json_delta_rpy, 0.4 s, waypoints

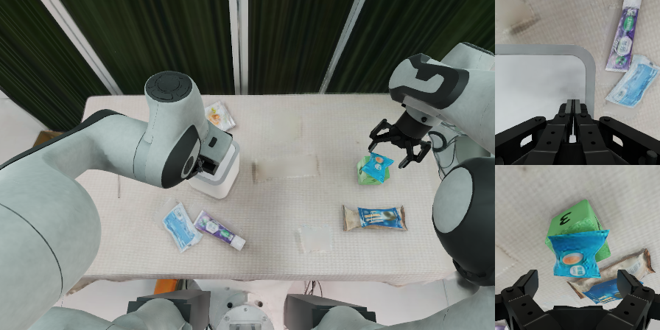R 469 -372 126, -35 21 -91, -50 -86 0, 85. L 395 148 194, 0 1 -100, -93 38 0, 1. Camera 129 21 876, 37 1 -93, 4 -100 1

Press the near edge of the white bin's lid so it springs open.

{"right": {"position": {"x": -48.1, "y": 32.9, "z": 61.4}, "rotation": {"roll": -6.7, "pitch": -10.9, "yaw": 0.7}}, "left": {"position": {"x": 1.9, "y": -0.2, "z": -11.3}, "rotation": {"roll": -0.1, "pitch": -0.3, "yaw": 0.0}, "grip": 0.00}}
